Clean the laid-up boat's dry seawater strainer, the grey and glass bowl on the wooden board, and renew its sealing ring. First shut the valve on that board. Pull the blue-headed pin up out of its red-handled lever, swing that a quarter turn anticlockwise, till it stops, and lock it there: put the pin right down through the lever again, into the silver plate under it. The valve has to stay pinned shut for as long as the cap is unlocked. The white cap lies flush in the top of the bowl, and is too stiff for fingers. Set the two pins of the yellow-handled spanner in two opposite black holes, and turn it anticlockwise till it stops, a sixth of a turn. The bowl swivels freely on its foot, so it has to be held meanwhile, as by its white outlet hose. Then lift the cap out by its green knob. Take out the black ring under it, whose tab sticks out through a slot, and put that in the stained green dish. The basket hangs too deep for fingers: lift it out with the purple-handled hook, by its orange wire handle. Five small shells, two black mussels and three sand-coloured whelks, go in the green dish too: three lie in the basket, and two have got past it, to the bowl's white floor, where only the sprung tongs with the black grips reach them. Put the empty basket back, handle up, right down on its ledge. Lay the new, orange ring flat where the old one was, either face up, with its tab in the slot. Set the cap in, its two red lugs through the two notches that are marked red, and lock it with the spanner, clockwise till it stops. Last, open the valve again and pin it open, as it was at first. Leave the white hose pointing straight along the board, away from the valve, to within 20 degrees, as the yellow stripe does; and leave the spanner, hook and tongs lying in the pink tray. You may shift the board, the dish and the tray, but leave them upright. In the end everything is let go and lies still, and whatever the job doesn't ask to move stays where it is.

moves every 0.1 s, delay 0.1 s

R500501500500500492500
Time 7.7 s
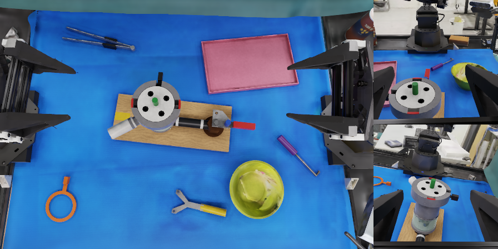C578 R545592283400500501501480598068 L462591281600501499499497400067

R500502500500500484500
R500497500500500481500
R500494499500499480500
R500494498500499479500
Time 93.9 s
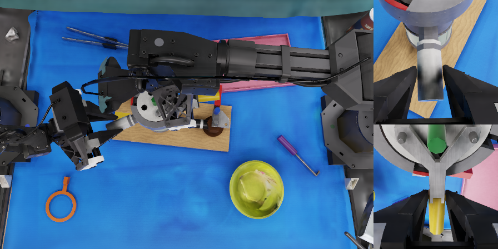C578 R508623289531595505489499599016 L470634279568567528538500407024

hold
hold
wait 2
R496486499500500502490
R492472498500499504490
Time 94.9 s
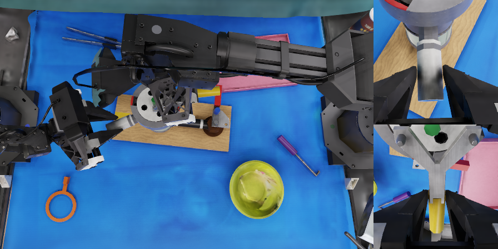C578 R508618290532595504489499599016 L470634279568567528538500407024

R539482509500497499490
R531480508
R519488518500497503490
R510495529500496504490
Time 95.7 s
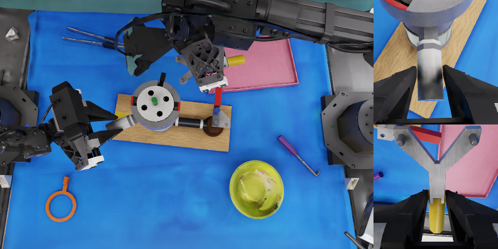C578 R519616307532595506482500598016 L470634279568567528538500407024

R493501525501497502490
R491507523501497501490
R487512525500496501490
R485517529500496500490
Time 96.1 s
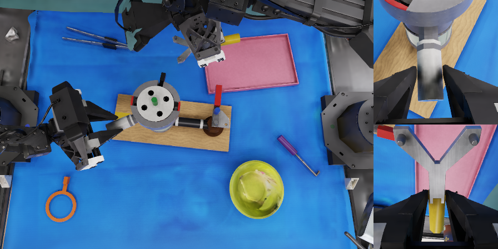C578 R517617317530595507478500598016 L470634279568567528538500407024

R485523528500497500490
R483528523500497501490
R481530517501496501490
R480532513501495501490
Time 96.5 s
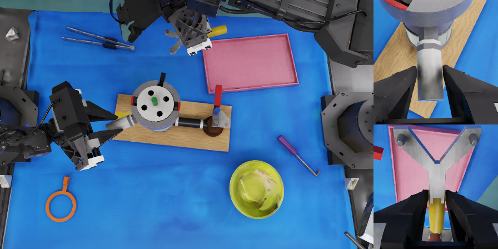C578 R512627327531595507474501597016 L470634279568567528538500407024

R479532511501495502490
R479532511500495502490
R485521507500497502490
R487522507501497502490
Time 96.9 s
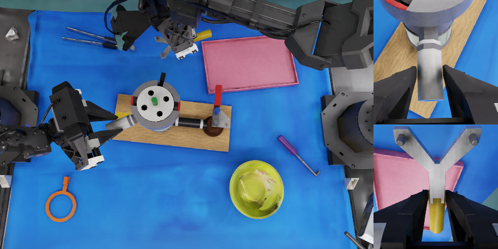C578 R506639331531595509469501595016 L470634279568567528538500407024

R485526508501497502490
R483532509501496501490
R488520505501497501490
R491518503
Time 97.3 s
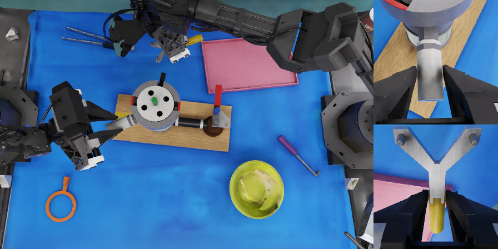C578 R502650334530595510466501594016 L470634279568567528538500407024

R492517502500498502490
R492518501
R493515501
R494512501501498502490
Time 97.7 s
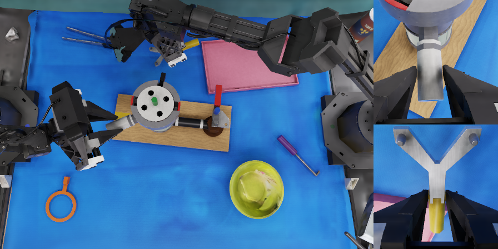C578 R500658336530595510465501594016 L470634279568567528538500407024

R495506500
R495505499
R496505498
R496506498501499502490
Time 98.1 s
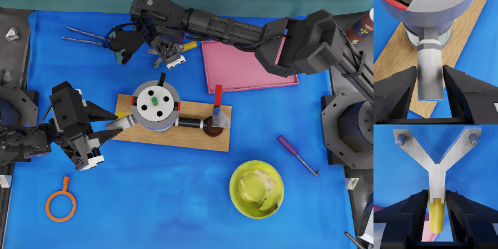C578 R499662336529595511464501593016 L470634279568567528538500407024

R494504499501499503490
R495503499
R496503498
R497500498
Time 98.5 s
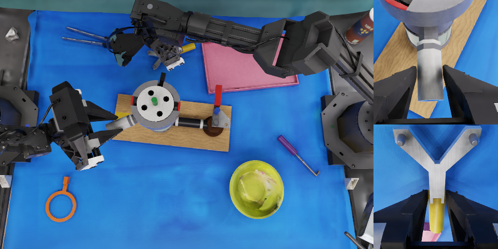C578 R498665337528595511464500593016 L470634279568567528538500407024

R496497498
R497496498
R497496498
R497497498
R497496498
R497496498
R497496499
R498497498
R498497499
R499497499
R499497499
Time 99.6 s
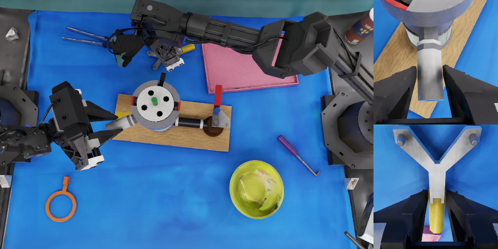C578 R498665337528595512464499593016 L470634279568567528538500407024

R499497499
R500497499
R499497499
R499498499
R500498499
R500497499
R499498499
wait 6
R500500500500500501514
R500500500500500501513
R501500500500500500511
R502502499
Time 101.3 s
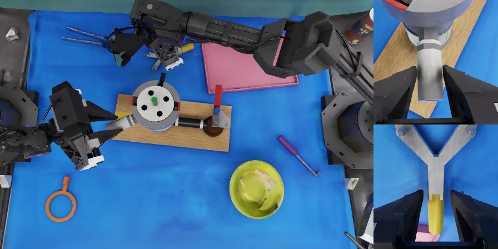C578 R497664337526596512464498593027 L470634279568567528538500407024

R502502500
R502503500
R501503500
R501502500
R501502500
R497494501501500502500
R494485503501500504500
R497477502501500502500
R499470500500500501500
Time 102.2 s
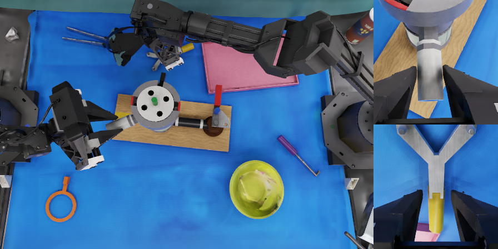C578 R497663337526596512464498593028 L470634279568567528538500407024

R505463490500502500500
R510460480500504501500
R507469481501511505500
R503484487502517508500
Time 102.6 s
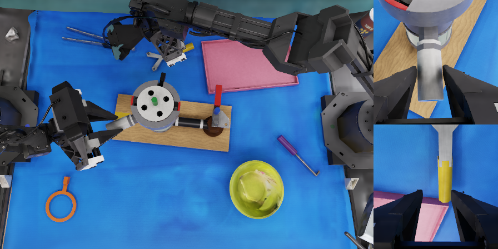C578 R500652333526596511469498595028 L470634279568567528538500407024

R502495494502520509500
R502497497501521509500
R501496497501521509500
R501497498500522509500
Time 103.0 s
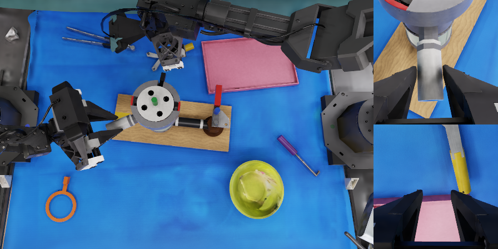C578 R500650329519598509492493599028 L470634279568567528538500407024

R502497500500522509500
R502497500500522509500
R502496501499523509500
R502497501499523508500
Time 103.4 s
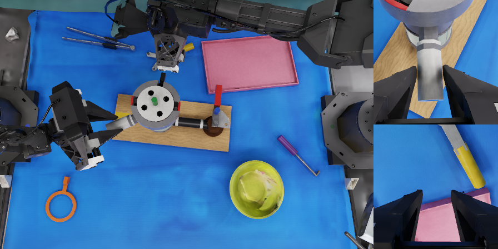C578 R501649327511599505520493598028 L470634279568567528538500407024

R503498500498522508500
R503498501498522508500
R502497500497523508500
R503498501497523507500
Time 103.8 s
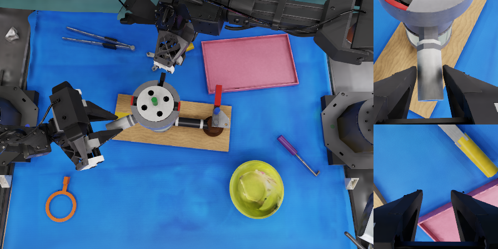C578 R501648325503600502546497589028 L470634279568567528538500407024

R503498501497523507500
R503498501497522507500
R503498500496523507505
R502499500495523507505
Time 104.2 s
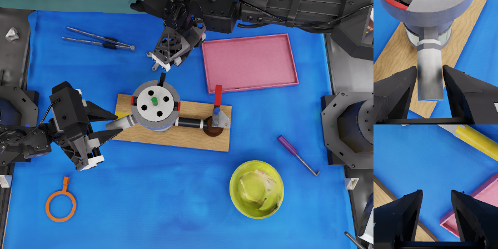C578 R502648323496600499569504573029 L470634279568567528538500407024

R503499501495522507500
R503500502495522506500
R504500503494523506500
R504500504494523506500
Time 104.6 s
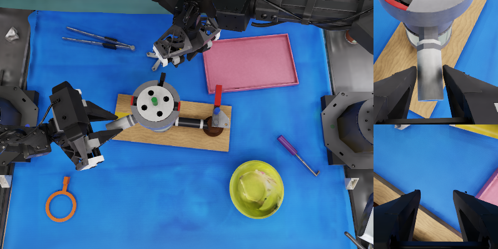C578 R503647322487599495585513551032 L470634279568567528538500407024

R504501508493522506500
R502502510493522505500
R501503511492522505500
R501504511492522505500
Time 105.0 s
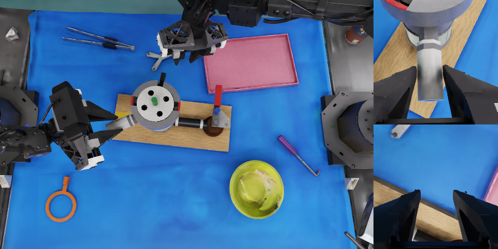C578 R504647322479597492594522525032 L470634279568567528538500407024

R500504511491522505500
R499504511491522504500
R499503511491522504500
R499504510490522504500
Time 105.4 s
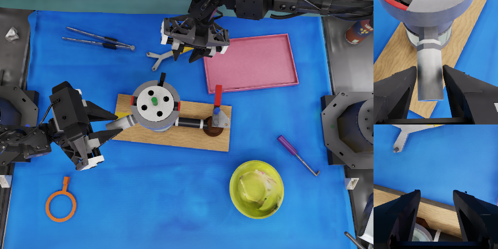C578 R503647324472595488596528497032 L470634279568567528538500407024

R499504511490522504505
R499504511490521503505
R499505511489521503500
R499504510488521503500
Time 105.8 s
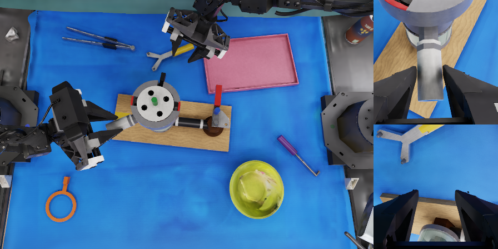C578 R503648326464592485590530469037 L470634279568567528538500407024

R499505511488521503500
R499505511488521503500
R499506511487521503500
R499506510487520502500
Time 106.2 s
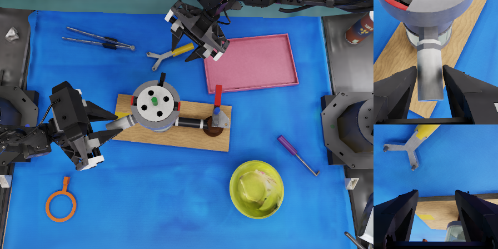C578 R502648328456588482578527444037 L470634279568567528538500407024

R499506510486520502500
R500508509486520501500
R500509510485520501500
R500510510484520501500
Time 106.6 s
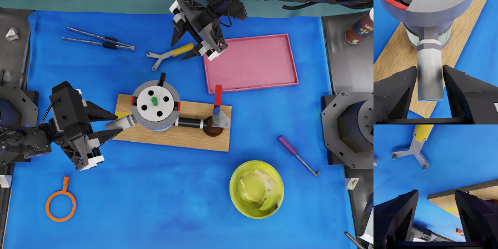C578 R501647329449584479562519424037 L470634279568567528538500407024

R500511510484519501500
R501514510483519500500
R501520511488514499500
R500524513492509498500
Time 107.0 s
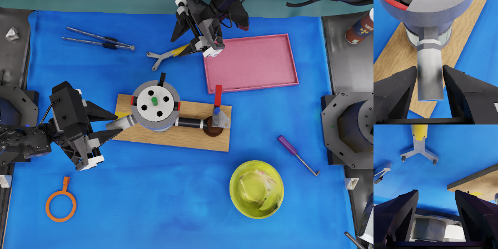C578 R500647331442578477544507411037 L470634279568567528538500407024

R500525512495505498500
R500522511496503498500
R499518512497503499500
R499517512498503499500
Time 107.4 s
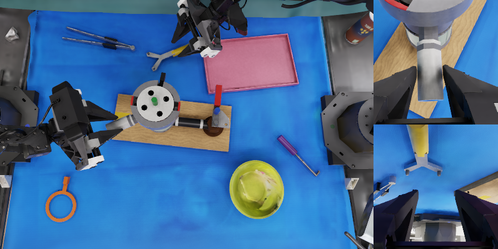C578 R500651333442578476539501408037 L470634279568567528538500407024

R499517511
R499517511498502499500
R499515511
R500513508
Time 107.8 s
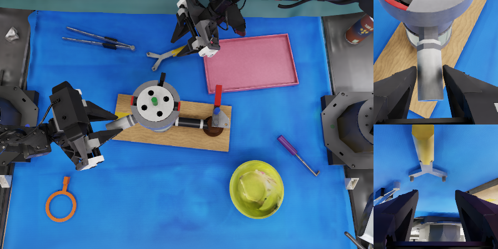C578 R499654335441577476538500407037 L470634279568567528538500407024

R500510508
R500510506
R500510506
R501511505
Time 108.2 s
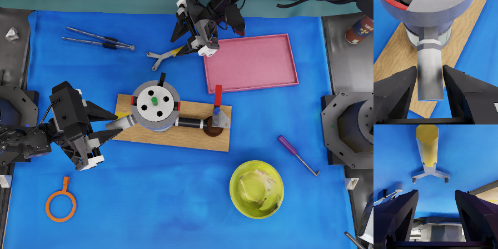C578 R499654335441577476537500407037 L470634279568567528538500407024

R501507505
R501504503
R500502502
hold
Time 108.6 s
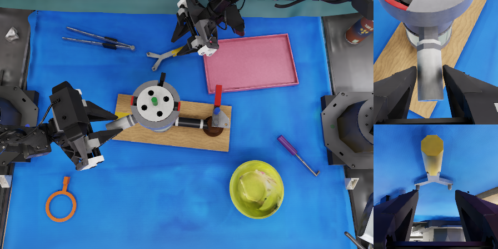C578 R499656337442577476537499407037 L470634279568567528538500407024

hold
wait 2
R497506499
R495512499
R496511498
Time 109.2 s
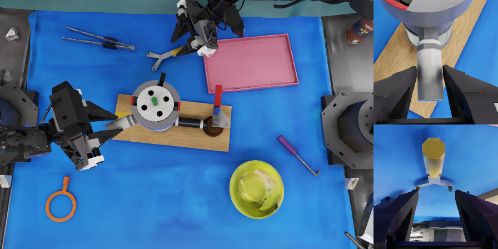C578 R499658337442577476537498407037 L470634279568567528538500407024

R497510499
R498510499
R498510498500500500500
R498506497
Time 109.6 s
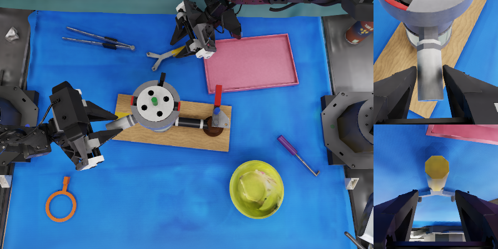C578 R498662337442577476536498407037 L470634279568567528538500407024

R499506498
R498507498
R498509498
R498508498
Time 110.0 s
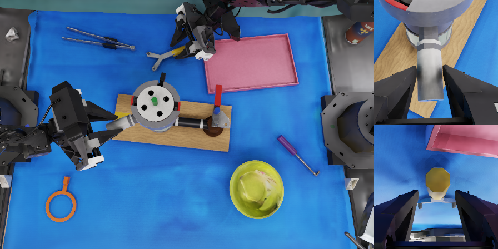C578 R498664337442577476536498407037 L470634279568567528538500407024

R499504498
R498501499
R498501498
R498500498
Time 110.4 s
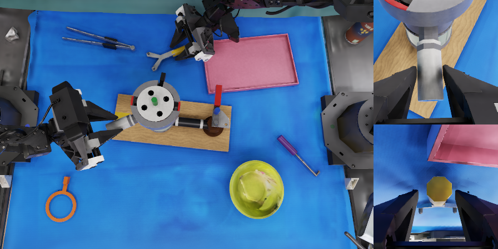C578 R498665338441577476536498407037 L470634279568567528538500407024

R499500498
R499500498
R499500498
R499500498
R499500498501500501463
R499500498501500501463
R501501498500500500477
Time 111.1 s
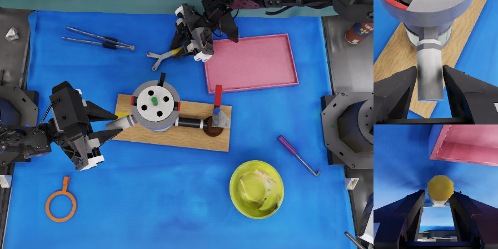C578 R497665338441577476536499407020 L470634279568567528538500407024

R502501498500500500484
R502501498500500500484
R502500499500500500484
R502500499
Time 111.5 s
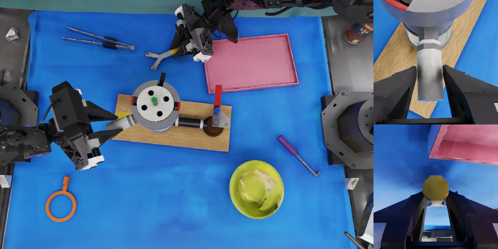C578 R497665337440577477536499407016 L470634279568567528538500407024

R502501499
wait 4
R502479494501500501490
R503457488502499502490
R502458487505494503490
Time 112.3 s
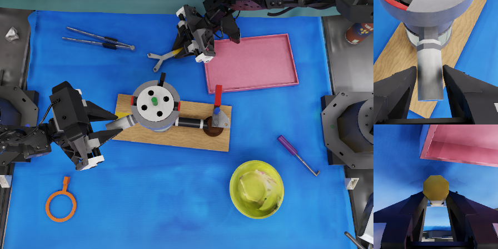C578 R499663336441578477536499407016 L470634279568567528538500407024

R502471489509488505490
R503485492511484505490
R502488494513484506490
R500487495513484508490
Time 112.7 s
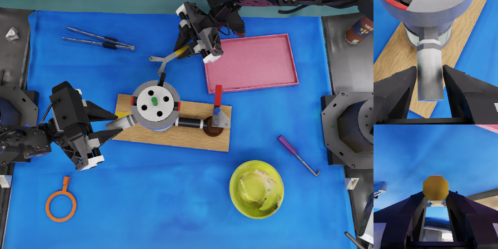C578 R501656332442578475551510414016 L470634279568567528538500407024

R499487494513484508490
R498487494513484508490
R497486494514484508490
R497486494514484508490
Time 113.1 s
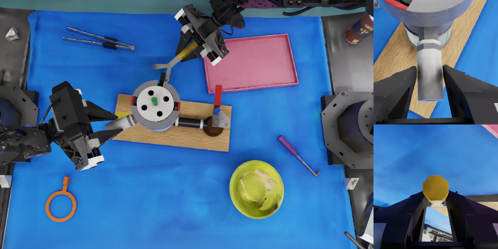C578 R502655329442578475567527431016 L470634279568567528538500407024

R497486494514484509490
R497486495514484509490
R496486496514485509490
R495485497514485509490
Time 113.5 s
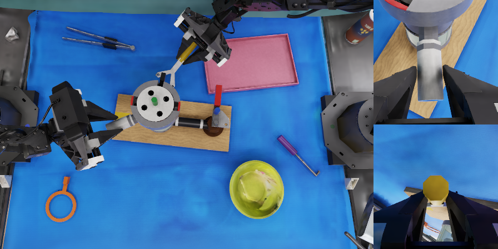C578 R502653326442577475577543453016 L470634279568567528538500407024

R495485496513484508490
R494484497514484508490
R495485496514484508490
R494484497514484509490
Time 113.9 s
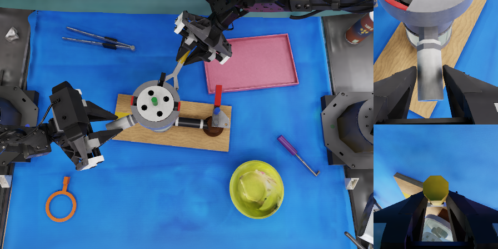C578 R502651324441577475580555478016 L470634279568567528538500407024

R494484497514484509490
R493484497514484508490
R493484497514484508490
R492483498515484509490
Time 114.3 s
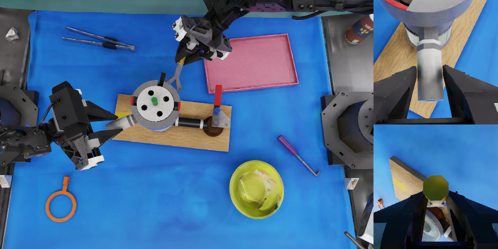C578 R502649323440576475578563505016 L470634279568567528538500407024

R492482499515484509490
R491480500515484509490
R491481500515485509490
R489480501515484510490
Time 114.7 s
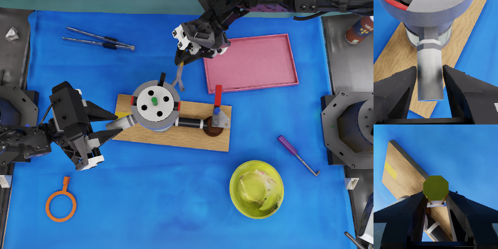C578 R501647321440576475569565531016 L470634279568567528538500407024

R488479502515484510490
R488478502515484510490
R488477503515484510490
R487478501515484510490
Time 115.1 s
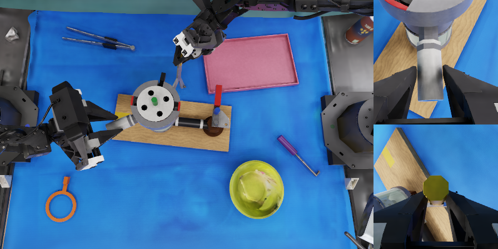C578 R500644320440575474555563555016 L470634279568567528538500407024

R487478501515484510490
R487477502515484510490
R487477502516484510490
R487477503516485510490
